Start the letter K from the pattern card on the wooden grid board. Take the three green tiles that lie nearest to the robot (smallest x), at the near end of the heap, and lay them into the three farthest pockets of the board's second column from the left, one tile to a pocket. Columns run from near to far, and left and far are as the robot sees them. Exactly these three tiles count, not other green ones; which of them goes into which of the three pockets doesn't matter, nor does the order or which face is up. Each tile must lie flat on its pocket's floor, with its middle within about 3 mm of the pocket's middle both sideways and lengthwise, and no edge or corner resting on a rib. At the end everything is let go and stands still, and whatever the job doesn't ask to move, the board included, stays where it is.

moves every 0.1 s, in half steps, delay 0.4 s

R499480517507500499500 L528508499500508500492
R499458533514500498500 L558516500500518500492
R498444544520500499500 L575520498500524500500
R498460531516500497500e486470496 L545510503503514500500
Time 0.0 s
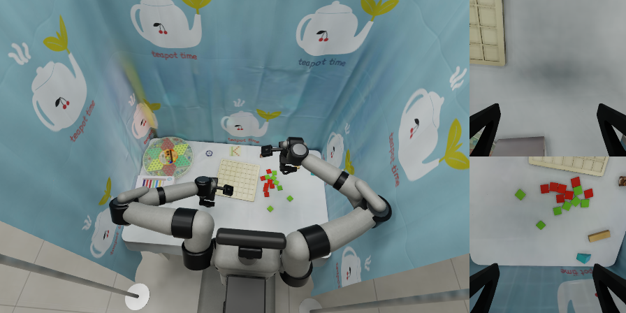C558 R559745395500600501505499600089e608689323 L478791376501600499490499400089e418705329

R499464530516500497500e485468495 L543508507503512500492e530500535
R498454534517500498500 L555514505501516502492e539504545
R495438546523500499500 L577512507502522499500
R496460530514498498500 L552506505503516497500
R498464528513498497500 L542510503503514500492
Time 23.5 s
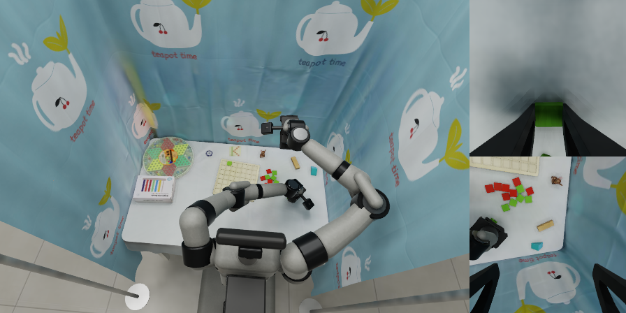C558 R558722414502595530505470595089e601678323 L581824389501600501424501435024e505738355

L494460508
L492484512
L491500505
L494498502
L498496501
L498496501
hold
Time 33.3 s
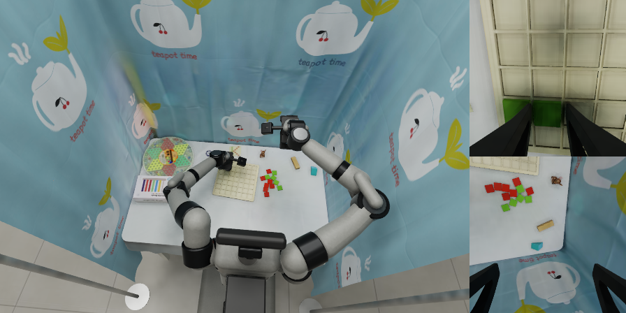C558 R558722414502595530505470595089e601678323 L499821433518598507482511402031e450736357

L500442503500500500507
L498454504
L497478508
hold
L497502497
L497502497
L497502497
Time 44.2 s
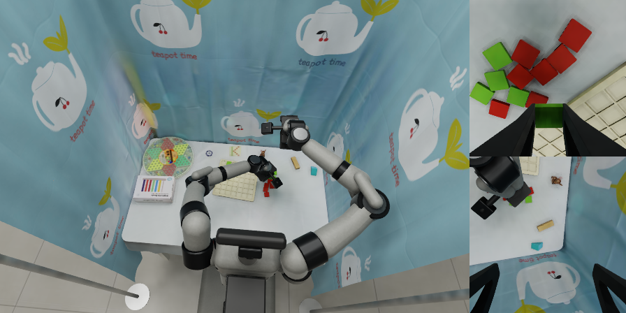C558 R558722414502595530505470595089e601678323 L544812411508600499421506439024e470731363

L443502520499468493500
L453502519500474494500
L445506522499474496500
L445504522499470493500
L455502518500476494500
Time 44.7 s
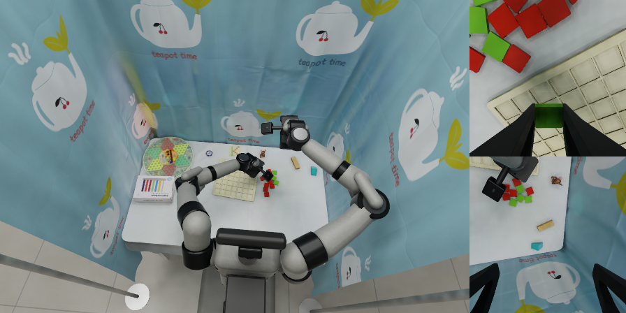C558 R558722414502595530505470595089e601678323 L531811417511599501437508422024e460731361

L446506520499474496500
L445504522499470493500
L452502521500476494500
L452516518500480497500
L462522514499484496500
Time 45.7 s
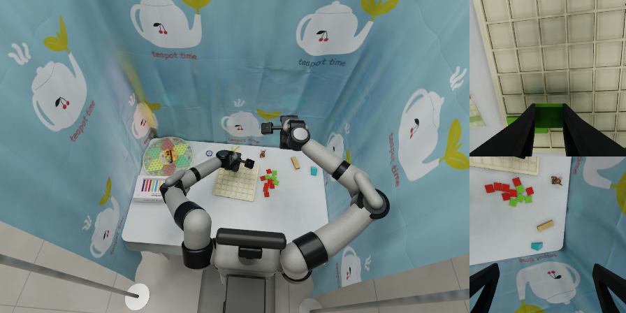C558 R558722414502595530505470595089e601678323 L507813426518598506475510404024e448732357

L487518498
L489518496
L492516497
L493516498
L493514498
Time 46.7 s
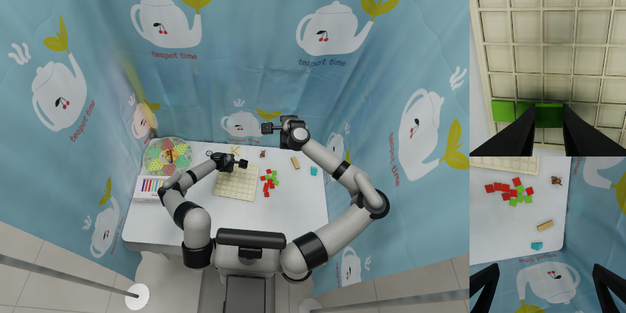C558 R558722414502595530505470595089e601678323 L501818427518598507483511402024e445735355

L498506501
L497506500
L498504501
hold
hold
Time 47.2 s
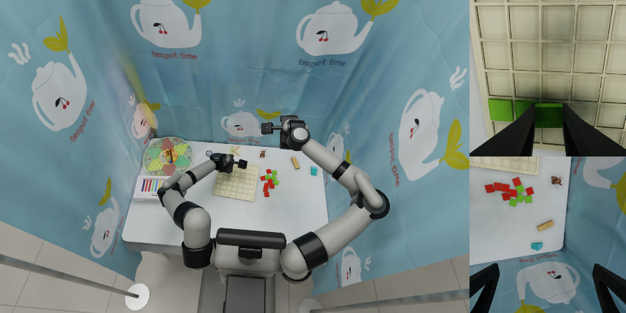C558 R558722414502595530505470595089e601678323 L500819427518598508483511402024e445735355

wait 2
L499504498
L497506497
L496508495
L496508495
L495506497
hold
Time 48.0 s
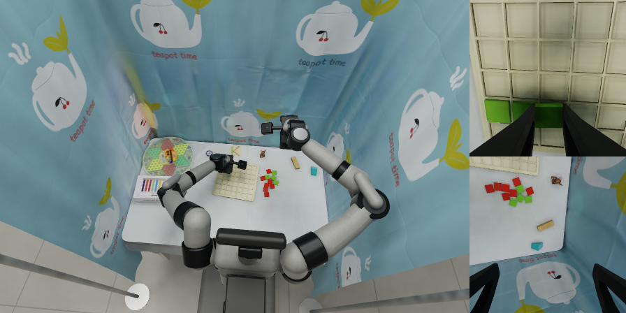C558 R558722414502595530505470595089e601678323 L500820426518598507483511402024e445735355

hold
hold
hold
hold
hold
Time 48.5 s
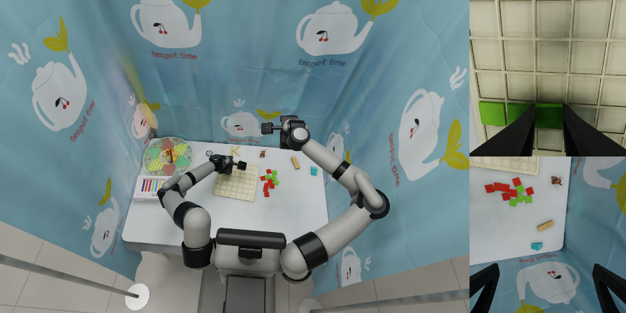C558 R558722414502595530505470595089e601678323 L499821426519598507484511402024e445736354

L497500500
L493500498
L492500497
L495500497
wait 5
L503500500500502500514
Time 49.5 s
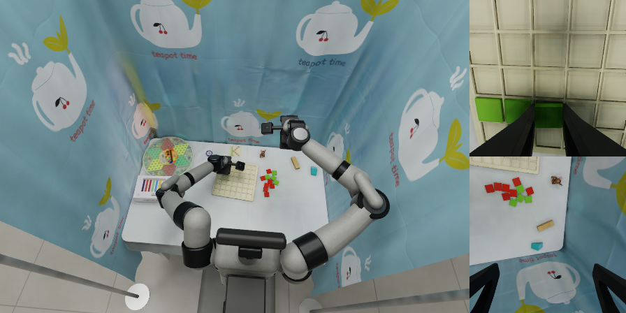C558 R558722414502595530505470595089e601678323 L497821426518598508484511402024e444736354

L501500502498502501507
hold
hold
hold
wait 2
L502452499499500498529
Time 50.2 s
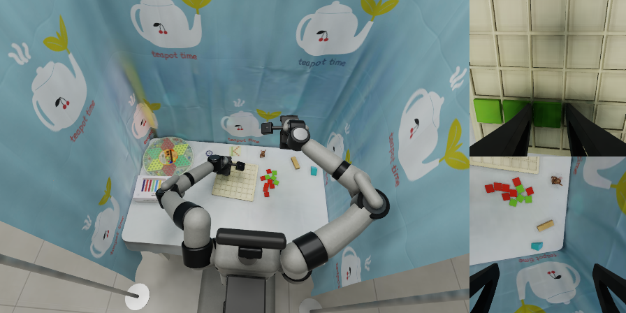C558 R558722414502595530505470595089e601678323 L497821425518598507483510402031e444736354

L500404500500500500529
L499416511504500499517
L490462516
L493502498
L496508493
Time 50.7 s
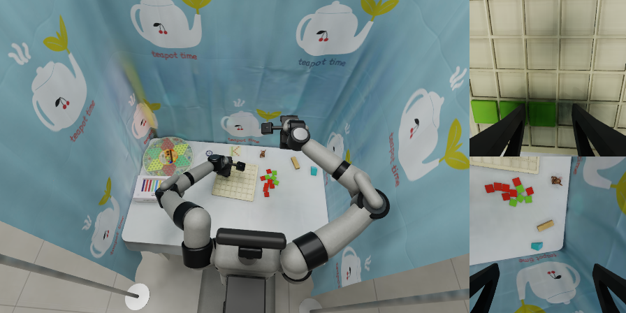C558 R558722414502595530505470595089e601678323 L498818424518598505482508402050e443734354

L497502497
hold
hold
hold
hold
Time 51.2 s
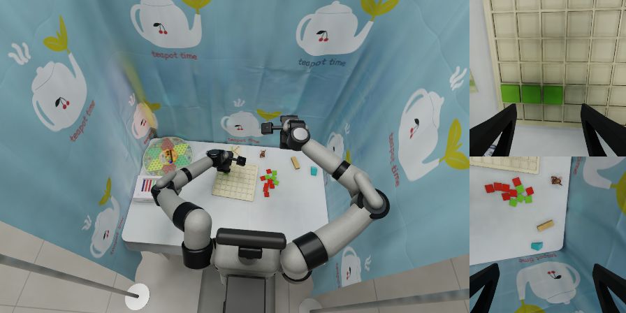C558 R558722414502595530505470595089e601678323 L498809426519598507482511402059e441729354

hold
hold
hold
hold
hold
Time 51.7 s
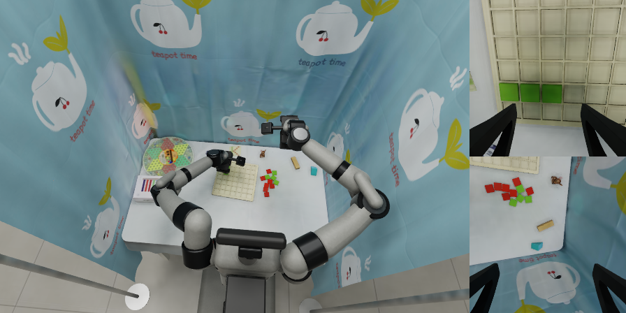C558 R558722414502595530505470595089e601678323 L497809426518598507482510402059e440729354

hold
hold
hold
hold
hold
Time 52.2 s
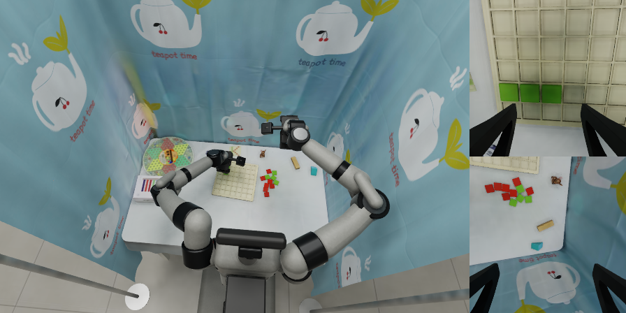C558 R558722414502595530505470595089e601678323 L497809426518598507482510402059e440729354

hold
hold
hold
hold
hold
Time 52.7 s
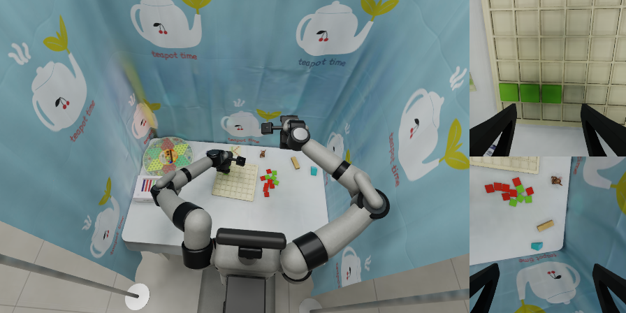C558 R558722414502595530505470595089e601678323 L497809426518598507482510402059e440729354

done
